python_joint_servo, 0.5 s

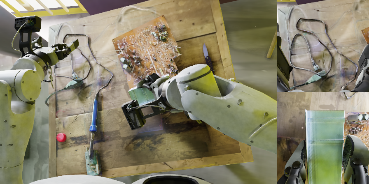R joints -41 -41 24 -114 -78 -41 28, 362 -25 116, 23 64 -74, 81 29 50, 57. L joints 73 -71 -79 -111 73 15 -64, 524 244 174, 77 -2 -64, -3 -100 0, 109. Camera 142 -208 857, 28 26 -92, 2 -96 -27
right.servo_j([-0.719, -0.717, 0.422, -1.998, -1.353, -0.714, 0.487])
right.gripper.move(0.057)
left.servo_j([1.268, -1.237, -1.384, -1.942, 1.273, 0.265, -1.120])
left.gripper.move(0.109)

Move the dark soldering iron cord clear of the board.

right.servo_j([-0.725, -0.723, 0.412, -1.984, -1.372, -0.711, 0.469])
right.gripper.move(0.016)
left.servo_j([1.271, -1.235, -1.384, -1.942, 1.270, 0.263, -1.119])
left.gripper.move(0.110)
